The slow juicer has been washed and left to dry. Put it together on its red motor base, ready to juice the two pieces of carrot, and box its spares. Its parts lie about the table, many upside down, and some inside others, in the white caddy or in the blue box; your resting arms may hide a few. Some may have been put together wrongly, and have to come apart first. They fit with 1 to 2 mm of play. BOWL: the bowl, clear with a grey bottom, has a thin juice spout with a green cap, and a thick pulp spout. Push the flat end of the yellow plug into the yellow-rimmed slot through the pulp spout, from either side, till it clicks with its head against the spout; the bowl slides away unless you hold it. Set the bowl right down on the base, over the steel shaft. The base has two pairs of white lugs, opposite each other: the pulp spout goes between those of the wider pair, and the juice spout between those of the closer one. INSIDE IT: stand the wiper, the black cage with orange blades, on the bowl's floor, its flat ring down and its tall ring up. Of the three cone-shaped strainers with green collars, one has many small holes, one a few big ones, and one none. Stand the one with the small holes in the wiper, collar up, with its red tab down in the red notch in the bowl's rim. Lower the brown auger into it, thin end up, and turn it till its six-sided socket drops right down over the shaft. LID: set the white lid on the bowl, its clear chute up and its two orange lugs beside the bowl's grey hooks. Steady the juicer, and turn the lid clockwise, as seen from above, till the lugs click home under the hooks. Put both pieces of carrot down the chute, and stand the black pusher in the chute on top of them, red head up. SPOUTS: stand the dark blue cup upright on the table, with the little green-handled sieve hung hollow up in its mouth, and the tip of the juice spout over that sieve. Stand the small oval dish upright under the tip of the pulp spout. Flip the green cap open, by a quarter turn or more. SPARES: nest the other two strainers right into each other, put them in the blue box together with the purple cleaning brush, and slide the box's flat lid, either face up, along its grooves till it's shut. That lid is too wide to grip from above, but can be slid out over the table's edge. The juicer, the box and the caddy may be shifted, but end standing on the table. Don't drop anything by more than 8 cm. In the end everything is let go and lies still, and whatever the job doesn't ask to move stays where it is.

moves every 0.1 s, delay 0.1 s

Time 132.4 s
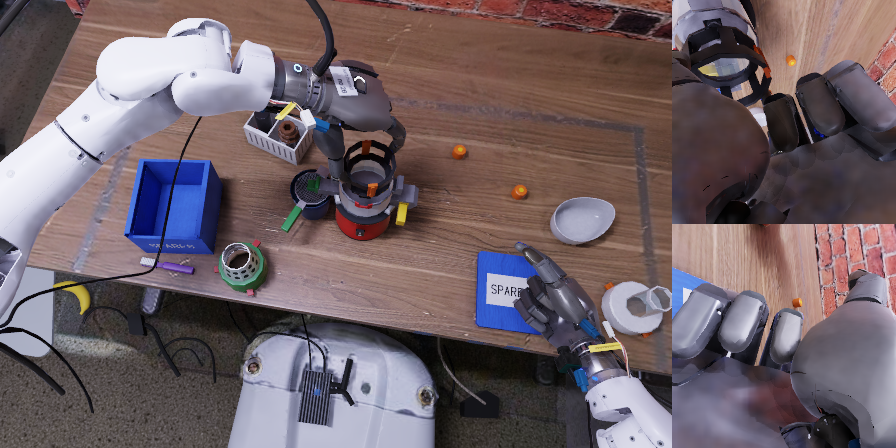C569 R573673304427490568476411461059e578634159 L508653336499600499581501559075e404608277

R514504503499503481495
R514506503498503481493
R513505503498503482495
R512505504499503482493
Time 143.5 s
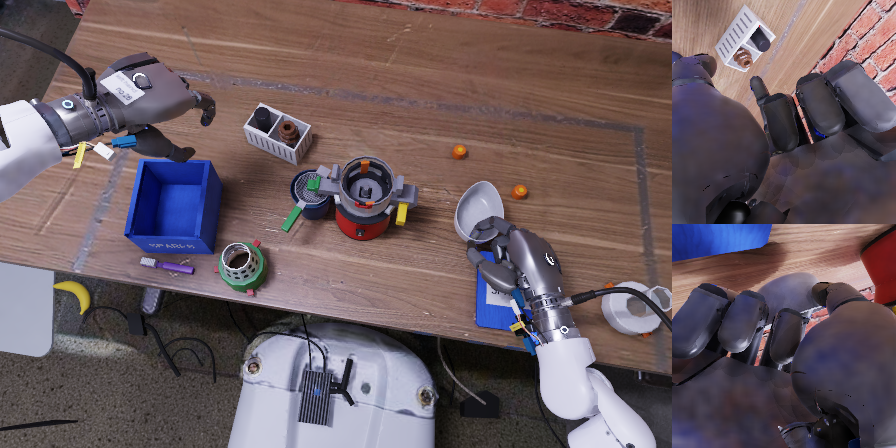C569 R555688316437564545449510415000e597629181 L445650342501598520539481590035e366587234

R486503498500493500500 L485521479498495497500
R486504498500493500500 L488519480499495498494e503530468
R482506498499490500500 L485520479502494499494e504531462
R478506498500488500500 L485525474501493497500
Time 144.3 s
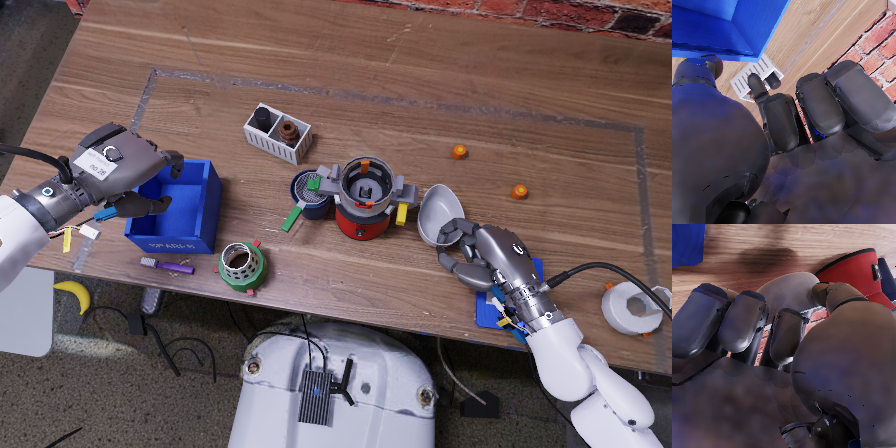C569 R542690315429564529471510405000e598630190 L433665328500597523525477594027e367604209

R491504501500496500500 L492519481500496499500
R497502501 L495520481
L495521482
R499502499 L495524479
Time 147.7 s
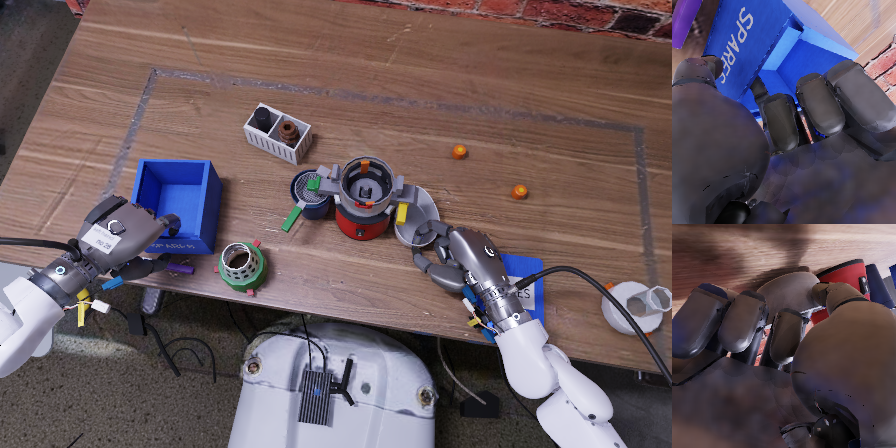C569 R533695316426560531469510406000e591636192 L428686313500597523521477595027e370608195

R501502501
R501502501
R501502501
R502502500
R502502500
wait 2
R501501500499500500525
R501501500499500500525
R500499500500500500515
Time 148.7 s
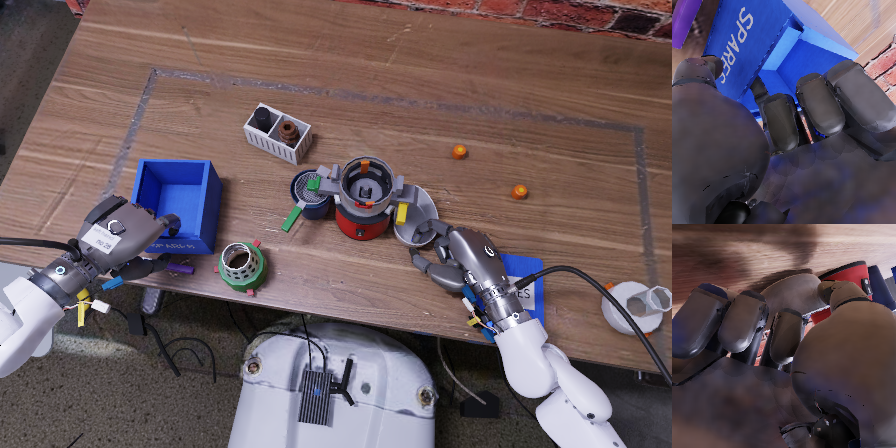C569 R533696316427561531468509406014e591636192 L428686313500597523521477595027e370608195

R498497500
R498497500
R499498500
hold
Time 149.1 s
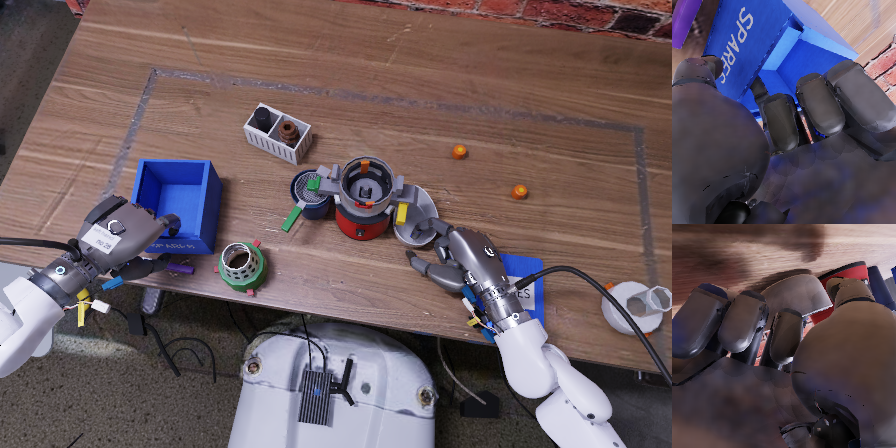C569 R533695316427561531468509406022e592635191 L428686313500597523521477595027e370608195

R509491497
R518483494
R523480493
R522480492
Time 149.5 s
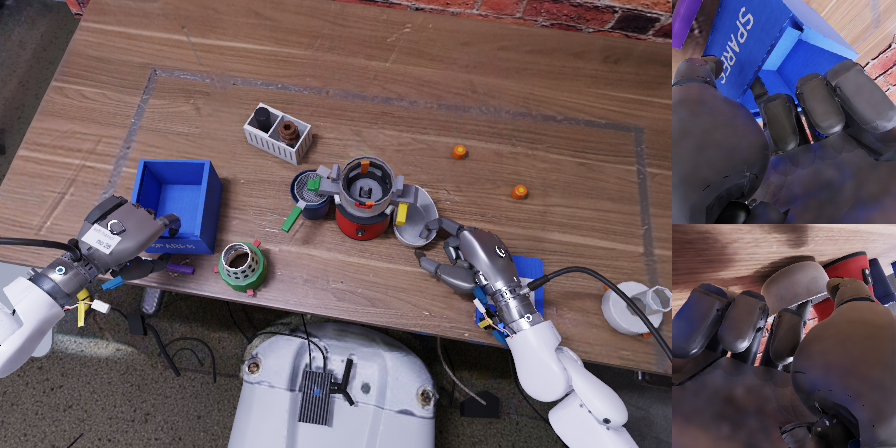C569 R538691315427561531468510406022e595633190 L428686313500597523521477595027e370608195

R513488495
R504496498
hold
hold
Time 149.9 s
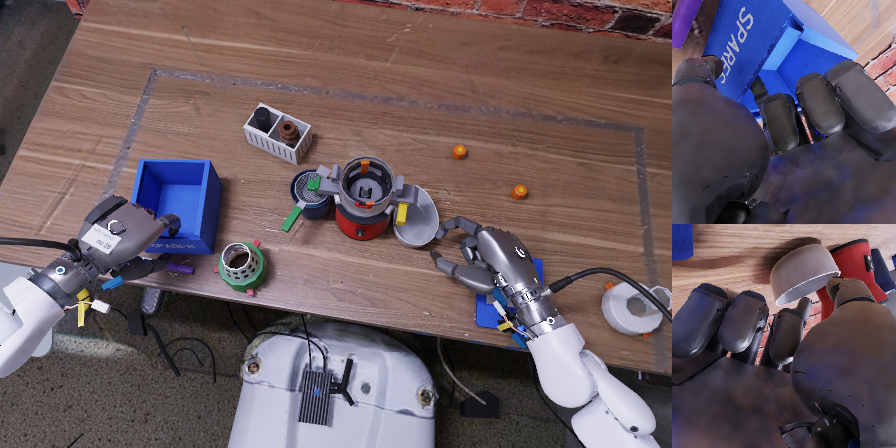C569 R542687313427561531468510406022e598629187 L428686313500597523521477595027e370608195

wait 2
L499507504
L499514508
L500513509
L501508508
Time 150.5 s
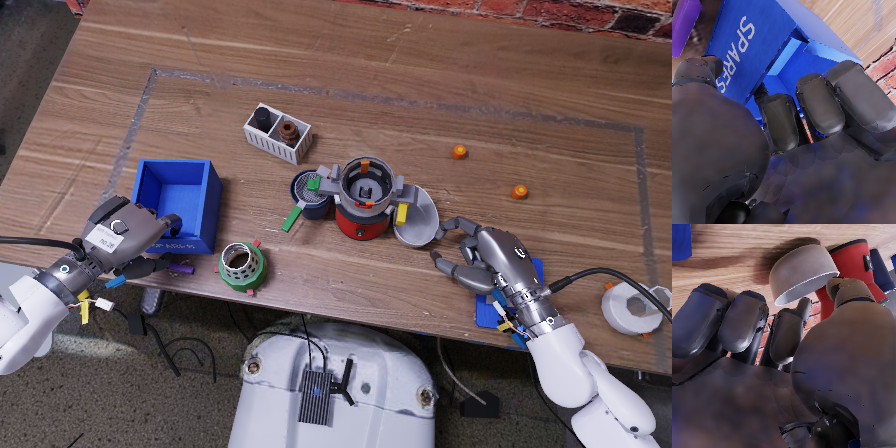C569 R542687313427561531468510406022e598629187 L427689314500597523521477595027e371610197

L501503511
L501501513
L501499516
L501499516
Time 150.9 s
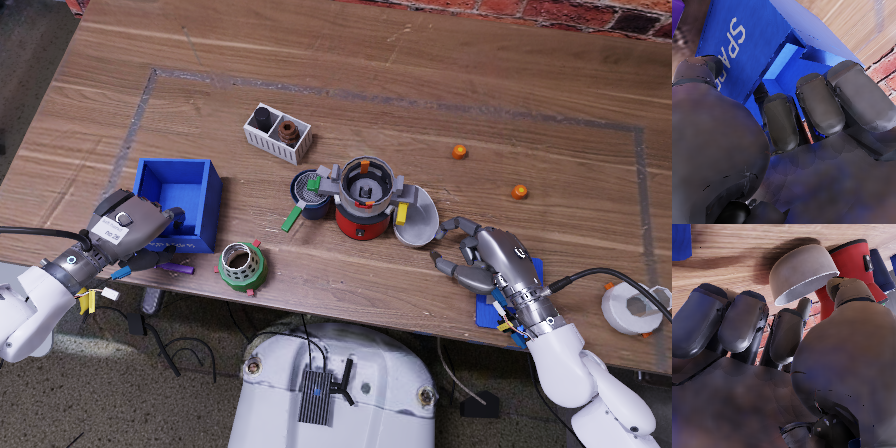C569 R542687313427561531468510406022e598629187 L427691318500597523521477595027e371612201

L501498517
L501498517
L501498517
L501499515
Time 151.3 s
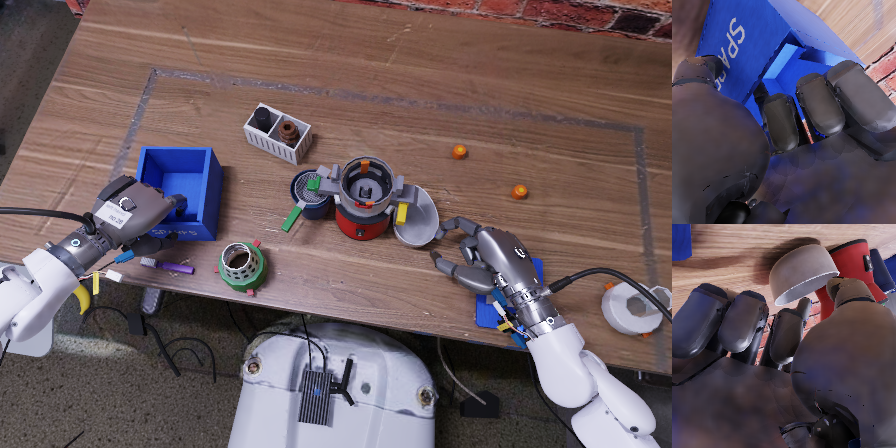C569 R542687313427561531468510406022e598629187 L428691325500597523521477595027e372613206

L501499510
L501499501
L500499495
L500500492
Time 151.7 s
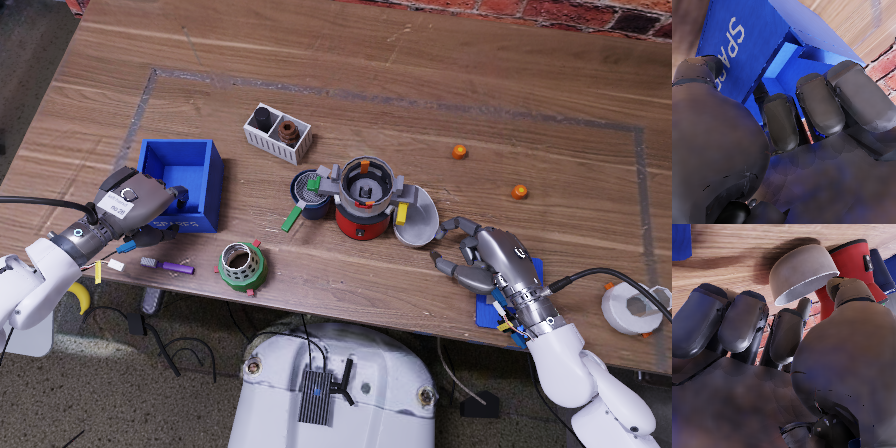C569 R542687313427561531468510406022e598629187 L428691327500597523521477595027e372614208

L500500491
L500500491
L500500491
L500500495
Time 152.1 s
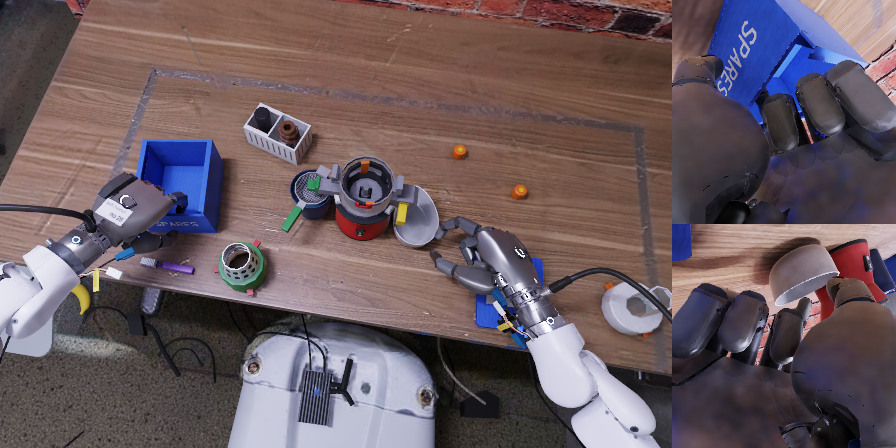C569 R542687313427561531468510406022e598629187 L428691324500597523521477595027e372613206

L500501497
hold
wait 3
L503489503498500498500
L506478506495499497500
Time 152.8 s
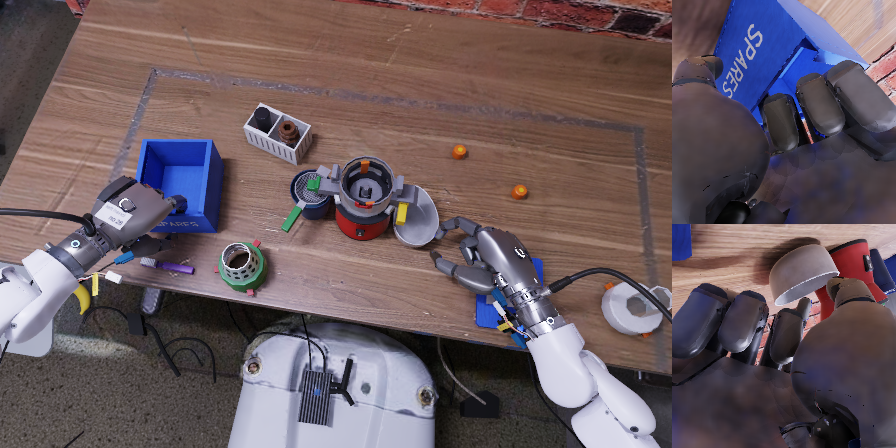C569 R542687313427561531468510406022e598629187 L428690323501597522521478595027e371612205

L508463500494500496500
L509453492493500495500
L502469478493500495508
L497486468492500495508
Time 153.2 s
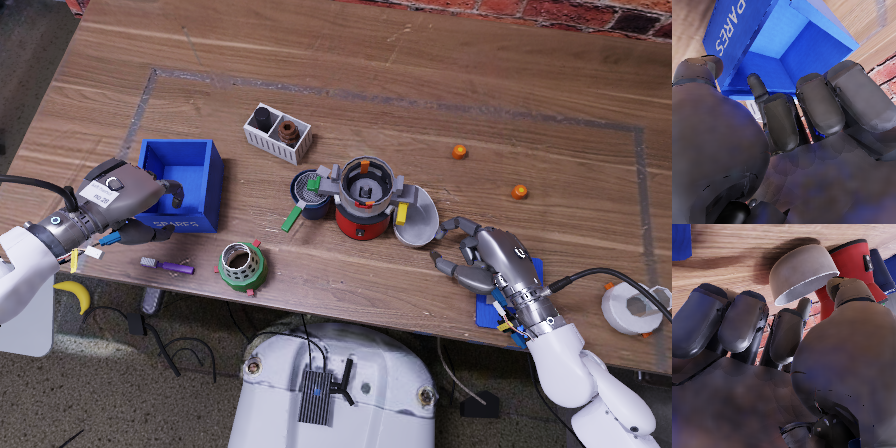C569 R542687313427561531468510406022e598629187 L431677322508599513518486597028e369609204

L494499467492500496500
L492510476494500497500
L491520483495500497500
L491522487495499498500
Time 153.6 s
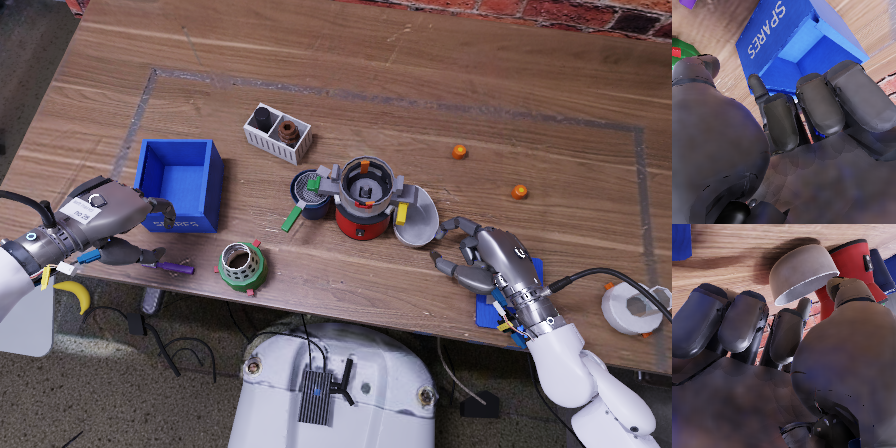C569 R542687313427561531468510406022e598629187 L429676311513599504518494598031e369606198

L493519489496499498500
L496512492
L497511495498500499500
L499510497
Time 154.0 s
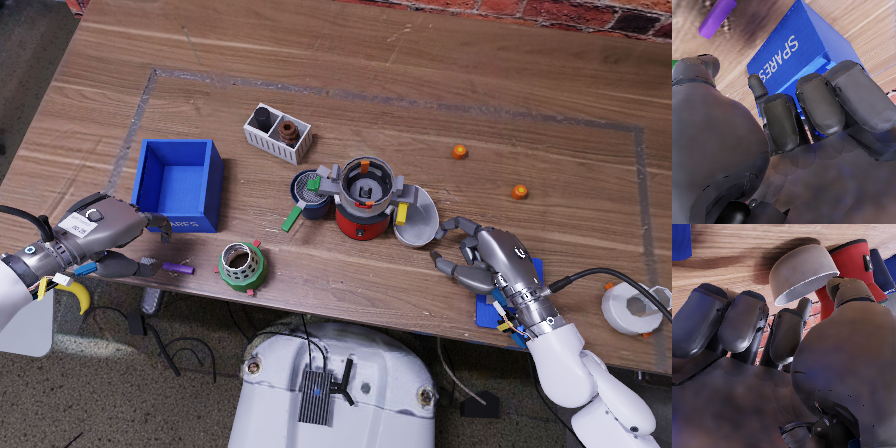C569 R542687313427561531468510406022e598629187 L426683308516599500516497599031e369606197

L500510499498501499500
L500508500
L499507500
L499507500499500499500
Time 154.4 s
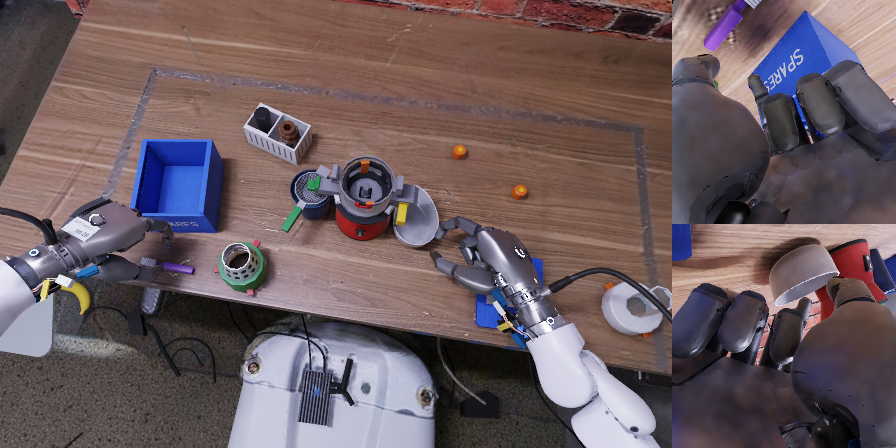C569 R542687313427561531468510406022e598629187 L425686308516599498517499599031e369607199

L500508499
L500504500
hold
hold
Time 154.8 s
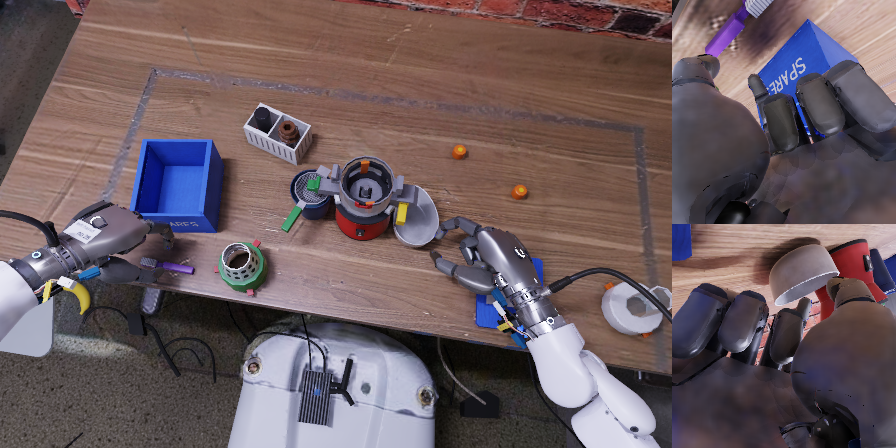C569 R542687313427561531468510406022e598629187 L425689307517598497516500599031e369608199

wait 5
L502510499
L503519499
L503516499
L502512501
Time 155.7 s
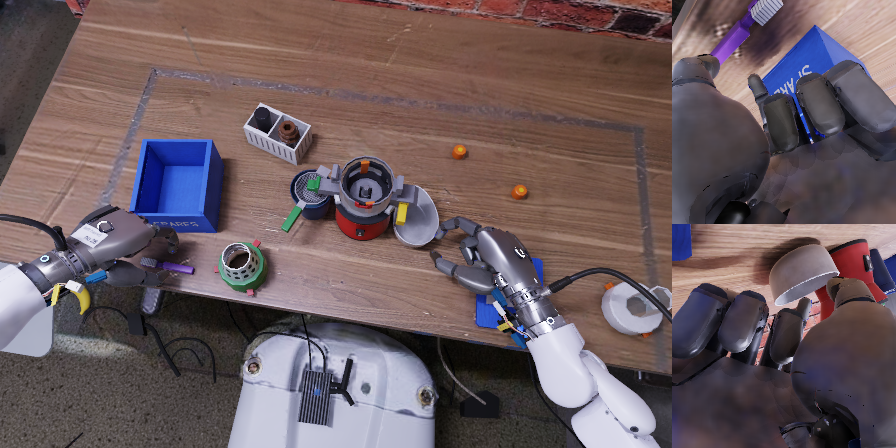C569 R542687313427561531468510406022e598629187 L426693307517598497517500599031e370609200

L502511502
L501512500
L501510500
L501508501
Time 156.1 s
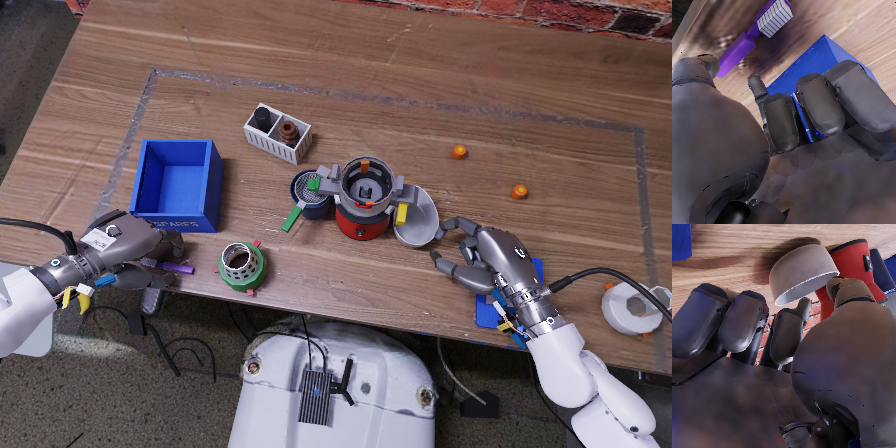C569 R542687313427561531468510406022e598629187 L427698307517598497517500599031e371611202

L501508501
L501508501
L500508500
L500505500
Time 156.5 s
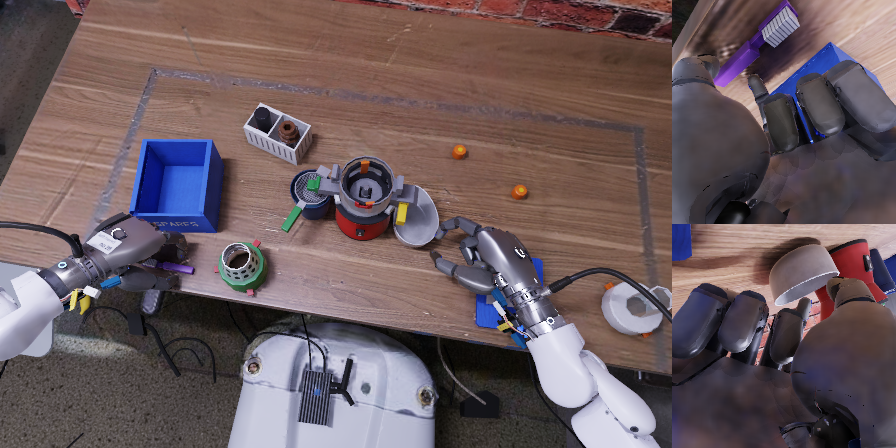C569 R542687313427561531468510406022e598629187 L427700307517598497517500599031e371612202

L500502501500500500467
L500501501500500500467
L500500501500500500493
L500500500500500500493
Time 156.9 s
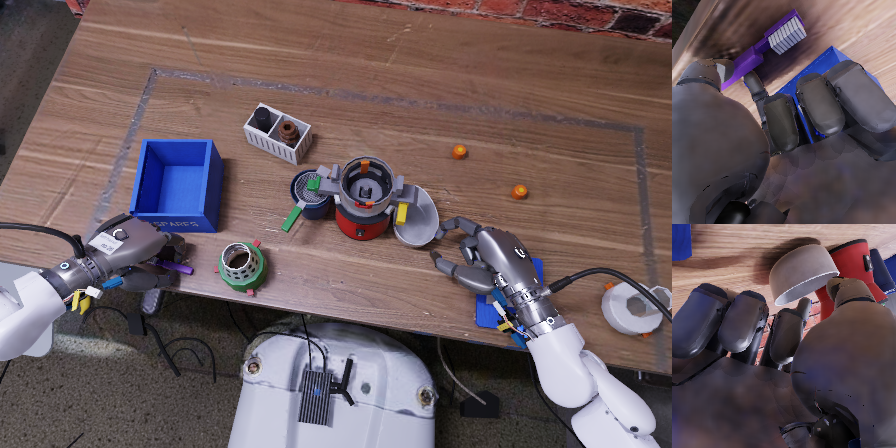C569 R542687313427561531468510406022e598629187 L427701307517598497517500599010e372613203

L500500500500500500493
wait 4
L500489500
L500477500
L500463504497499502493
L500456507493497504493
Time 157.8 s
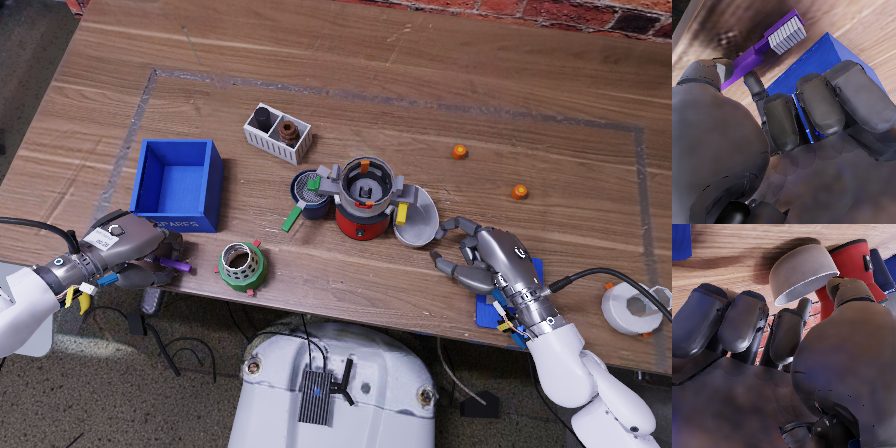C569 R542687313427561531468510406022e598629187 L428695307517598495516502599010e370610202

L503450516492497504493
L504449521491497505493
L505451529491496506493
L507451535491496506493
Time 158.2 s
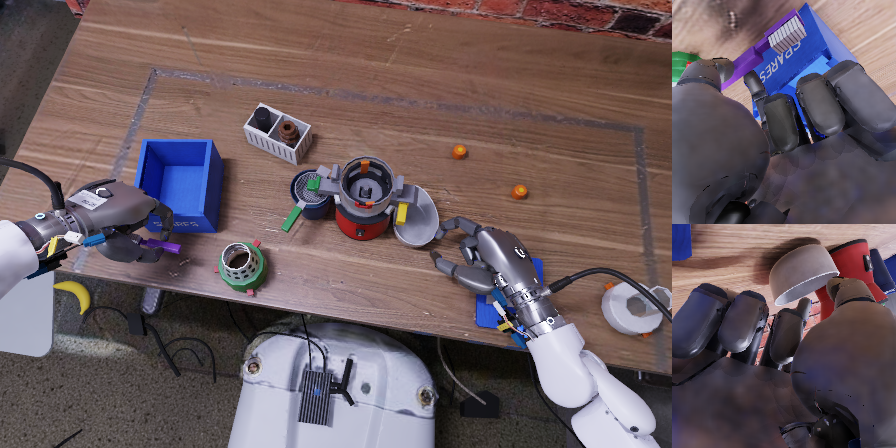C569 R542687313427561531468510406022e598629187 L428678312512597481510518598010e367604209

L508461539489496507493
L507469542488495508493
L503485537489496508493e507479562
L499495532493497508493e512508544
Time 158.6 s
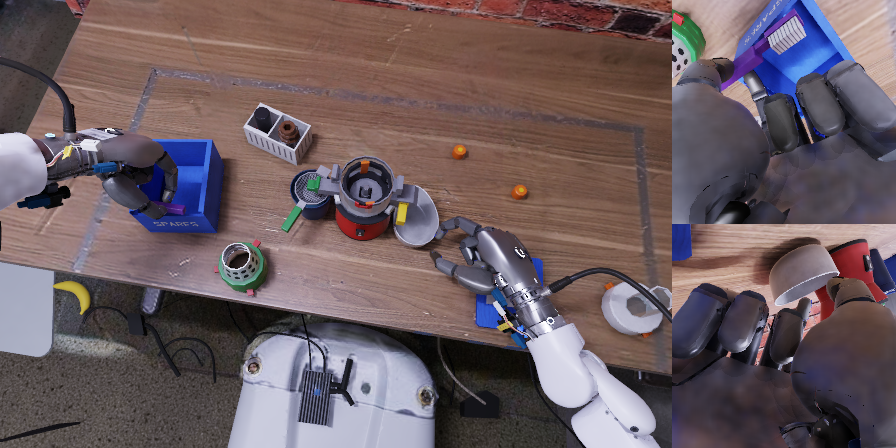C569 R542687313427561531468510406022e598629187 L431667324507592463501538593010e367595230

L505499527494496504493
L510495521497497500493
L507498514499499499493
L503504508498499500493e510520507
